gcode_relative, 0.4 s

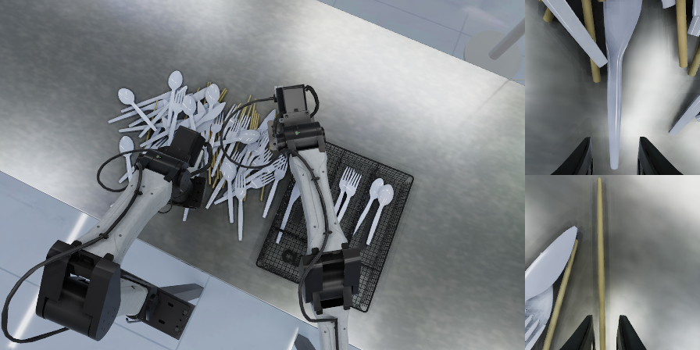R 494 105 39, 34 20 -92, 54 -84 1, 17. L 250 250 40, -1 1 -100, 26 -96 -1, 30. Camera 166 18 1002, 21 10 -97, 43 -90 0

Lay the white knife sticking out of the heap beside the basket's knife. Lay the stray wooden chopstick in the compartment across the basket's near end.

T1 G91 G1 X-0.9 Y0.1 Z-10.5 A-0.2 B0.5 C-0.3 S15.8
T2 G91 G1 X-0.3 Y0.0 Z-9.2 A0.0 B0.1 C-0.2 S30.0
